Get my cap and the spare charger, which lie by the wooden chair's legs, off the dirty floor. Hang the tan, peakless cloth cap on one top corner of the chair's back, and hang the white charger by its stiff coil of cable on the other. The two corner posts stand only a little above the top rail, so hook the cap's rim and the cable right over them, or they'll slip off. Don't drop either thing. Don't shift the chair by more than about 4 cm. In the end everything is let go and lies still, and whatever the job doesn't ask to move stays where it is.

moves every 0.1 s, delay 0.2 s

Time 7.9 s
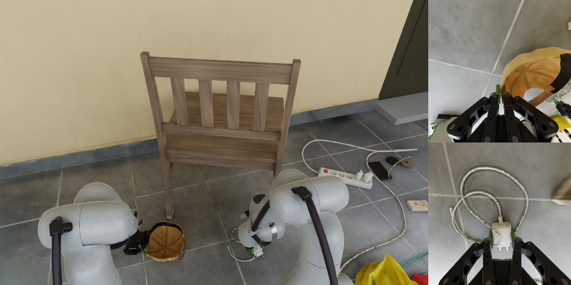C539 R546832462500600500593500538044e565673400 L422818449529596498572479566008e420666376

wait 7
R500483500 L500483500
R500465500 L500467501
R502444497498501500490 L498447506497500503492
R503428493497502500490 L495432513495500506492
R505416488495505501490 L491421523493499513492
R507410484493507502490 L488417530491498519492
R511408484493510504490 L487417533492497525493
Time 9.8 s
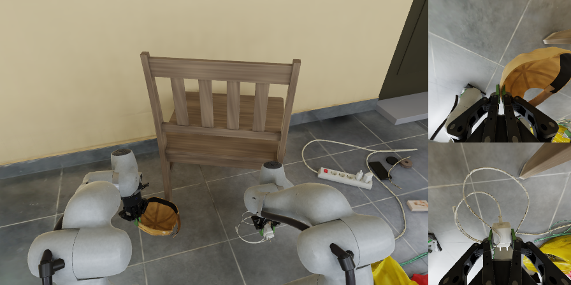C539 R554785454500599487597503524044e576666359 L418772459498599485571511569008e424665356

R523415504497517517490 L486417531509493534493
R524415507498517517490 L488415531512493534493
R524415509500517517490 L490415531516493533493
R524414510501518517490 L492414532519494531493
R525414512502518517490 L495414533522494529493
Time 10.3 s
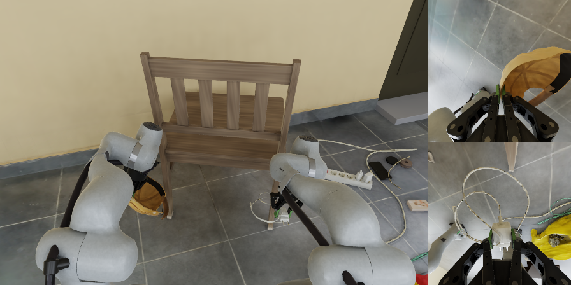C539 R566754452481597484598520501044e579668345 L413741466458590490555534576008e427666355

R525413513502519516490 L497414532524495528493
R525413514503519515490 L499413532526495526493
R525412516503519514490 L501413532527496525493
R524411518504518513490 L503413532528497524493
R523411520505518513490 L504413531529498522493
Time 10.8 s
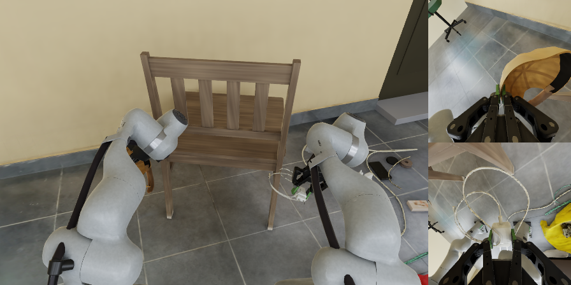C539 R578723452460591493590538481044e581670341 L410709474428569507537530588008e431666353

R522411523506517512490 L506413530531499521493
R522411526506516511490 L507413529532499520493
R521411530507514510490 L509413528533501519493
R520412534507514508490 L511413528533502518493
R517412538507513507490 L513415528532505517493
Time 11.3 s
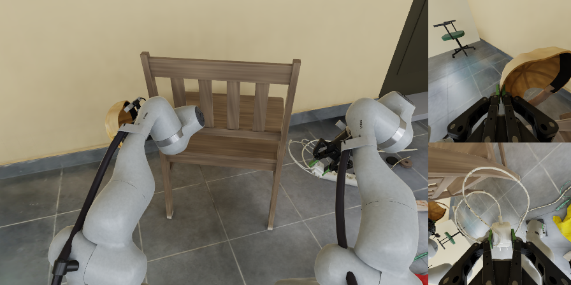C539 R587690452447584511578554467044e582670341 L411676481411538525529505596008e434666352

R514412541507513505490 L515417528532507517493
R508412544508512503490 L517422526530508516493
R503412547509511501490 L518427525528508516493
R492417551510509499490 L514450521519507511493
R484422555510508497490 L510472519511505506493
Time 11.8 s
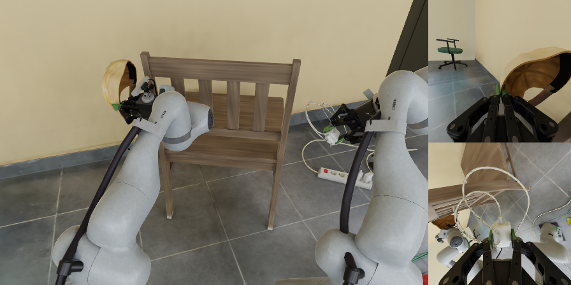C539 R593657457443576532566565463044e584668349 L415645486407503536535476591008e436667352

R475432558509506495490 L506488517506504503493
R469439560509505494490 L504493517504503502493
R476460551505503495490 L504494517503503502493
R484479542503502497490 L504495517503503502493
R491493533 L503497515502503501493
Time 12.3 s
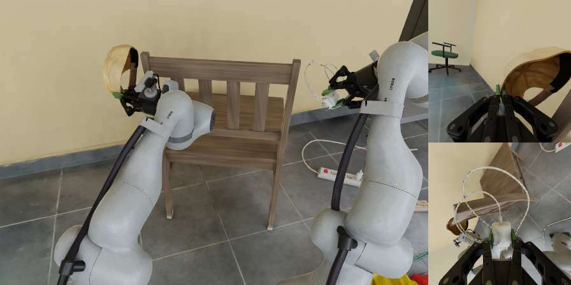C539 R587630467448571547564569467044e584666363 L417636487408493538539469587008e437667352

R494499527 L503499513
R494499523 L502501510
R493499521 L501501507
R493501520 L501500504
R495503517
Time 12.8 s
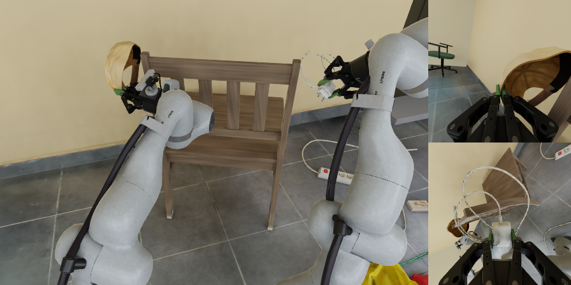C539 R585626472450571550565569467044e584666370 L418635491409490541541468585008e437667354

R497502512
R499501506 L500500498
L500500497
R501498496 L500501497
R501498495 L500501497
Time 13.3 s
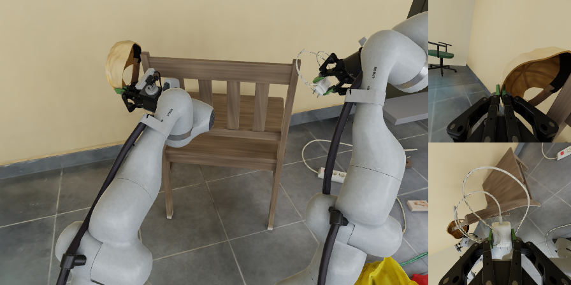C539 R583627477451572549566568467044e584666375 L418635492409491541542468585008e436667355

R500500496 L500501497
R499501497 L500501497
R498501497 L500501498
R498501497 L500501497
R499501497 L500501498
R499501498 L500501498
R499501498
R487502504499498502490 L511501498
R475503510499496504490 L523502497
R469509513499496504490 L532502498
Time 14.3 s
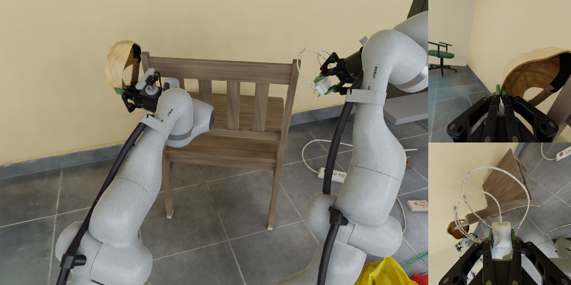C539 R583626477451572549565568467044e584666375 L418635492409491541541468585008e437667355

R470515516499496504490 L537501500
R480520513500498503490 L536502505
R491525507 L534502508
R500526505504498502490 L522506511
R503526504507495503490 L512510513
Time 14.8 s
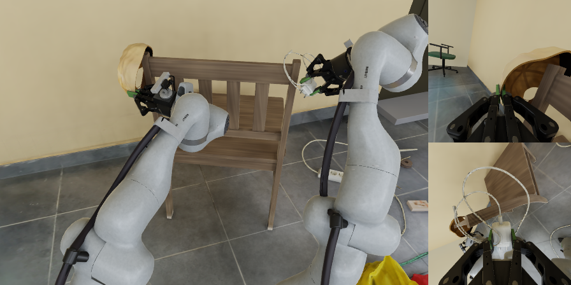C539 R573630481444570544564570468044e583666373 L430636488409489540542468585008e438667356

R505524508512491506490 L504512513
R504521512515488508490 L503514512
R501517515517486511490 L502510509
R500515517518486513490 L502508507
R499513518518486513490 L502506505
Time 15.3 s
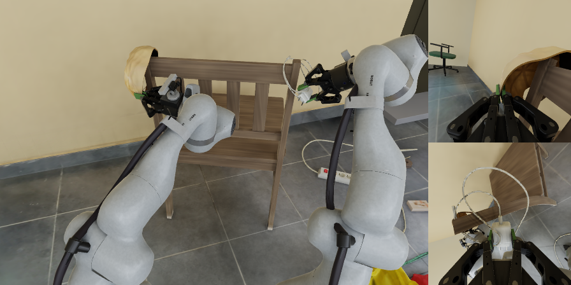C539 R573638484435562544560578480044e583666364 L434639490409490540541469586007e438667360

R498511518518487513490 L502505505
R499507513513491509490 L502505505
R501502509509496505490 L502505505
R502498506506499501490 L502504505
R503495505505501499490 L502503504
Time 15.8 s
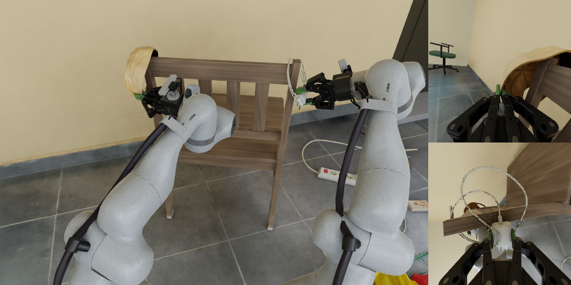C539 R571643489418542539546589502044e585666363 L434640490409490540541469586007e438667360

R503494504505501499490 L502502503
R504495504505501499490 L502500502
R503496503504501499490 L501499501
R502498502 L501498501
L501498501
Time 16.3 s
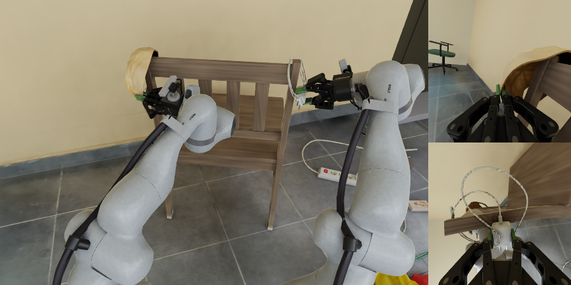C539 R571643489418540540546589505044e586666362 L434641491409491540541468585007e437667361

L501498501
L501498501
L501498501
L501498500
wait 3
R500500500500500500519 L501498500500500500540
R500500500500500500519 L501499500500500500540
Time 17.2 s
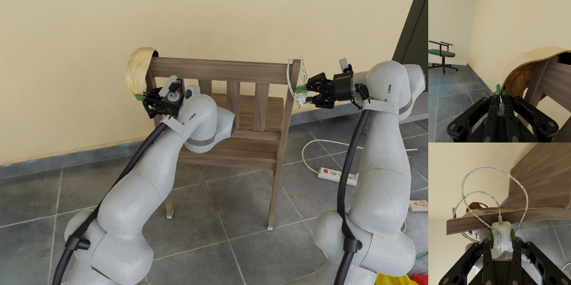C539 R572642490418539541546589506044e586666362 L434641491409491540541468585007e437667361

R500500500500500500519 L500499500500500500540
R500500500500500500514 L498501500499499500532
L495503501499499500520
L495503501499499500507
L495503500
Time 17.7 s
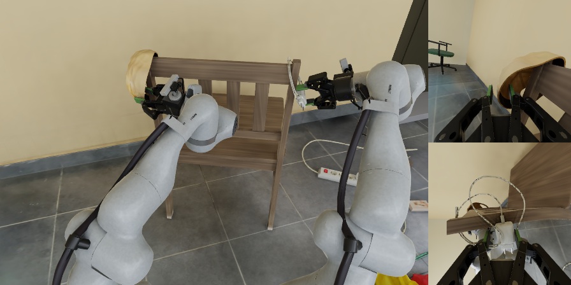C539 R572642490418539542546589506063e586666362 L436640491409491541542467585046e437667361

L495501499
L496500498
L497500498
L498500498
L499500498
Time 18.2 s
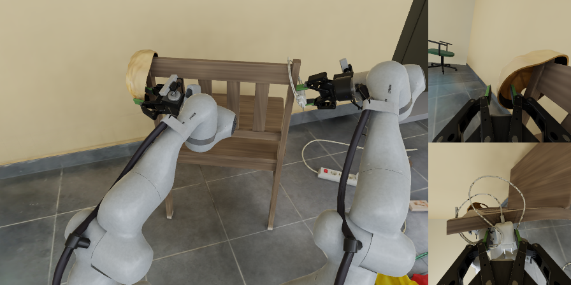C539 R572642490418539541546589506063e586666362 L435641492409491541542468585050e437667362

L499500498
R503505501500500500510 L512502492
R505509501500500500510 L525503485
R509513501500500500520 L537504480
R511514500500500500511 L545505478
R519505494500500500510 L547505474
R526496487 L547505471
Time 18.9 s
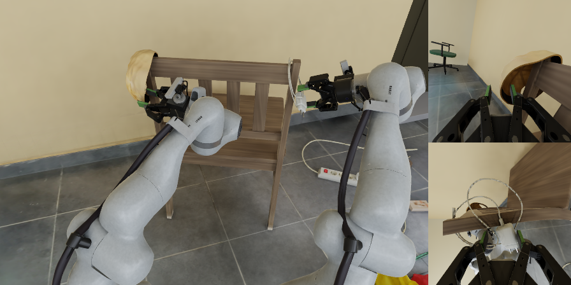C539 R573645490418539541546589507078e586666362 L440641487409490540541468585050e438667361

R531488479 L534503481
R533482473 L520501492
R533478465 L509500502
R533478460 L503501506
R522484471 L503501507
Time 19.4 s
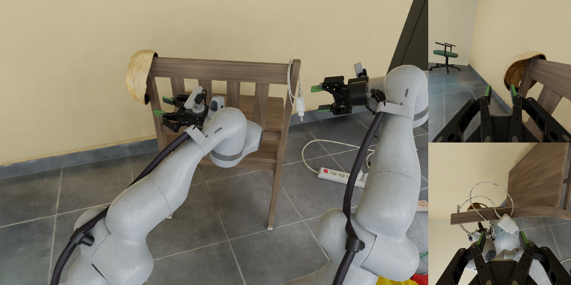C539 R585642484418538543545589507084e588666361 L454642477409490540541468585050e440667361

R511490483 L503500506
R502495494 L504500504
R497498500497499499500 L504500502
R497499501497499499500 L504500500
R498499502497500499500 L503500498
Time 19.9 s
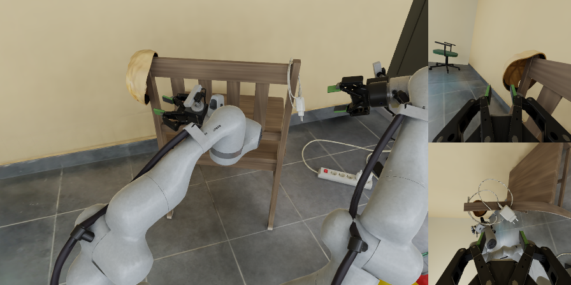C539 R592639476418537543545589508084e589667360 L453643479409491540541468585050e439667363

R500500504497501499500 L501499498
R501501505
R502501505
R502501503
hold
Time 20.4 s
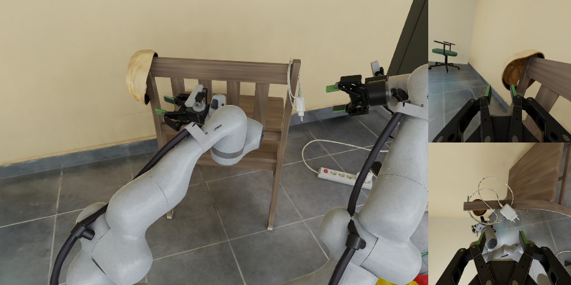C539 R591638476418539541545589506084e589667361 L455643479409491541541468585050e439667364

hold
R500499497
R499499497
R499499498
R499499498
R499499498
R499499498
R499500498
R499500498
R499500498
R499500498
R499500498
R499500498
R499500498
R499500498
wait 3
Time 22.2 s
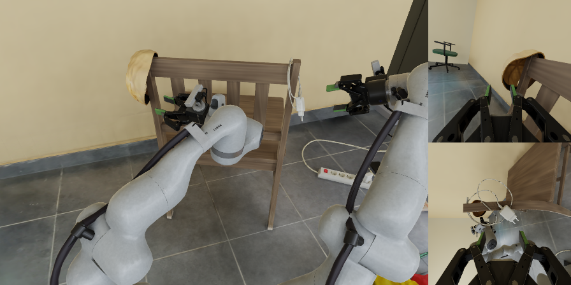C539 R591638477418539542546589506084e589666362 L454643479409491541541468585050e439667364

hold
hold
hold
hold
hold
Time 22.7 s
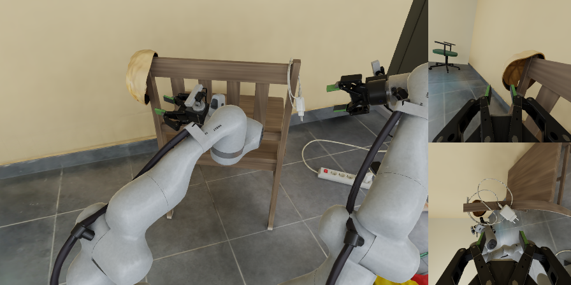C539 R591638477418539542546589506084e589667362 L454642479409491541541468585050e439667364

done
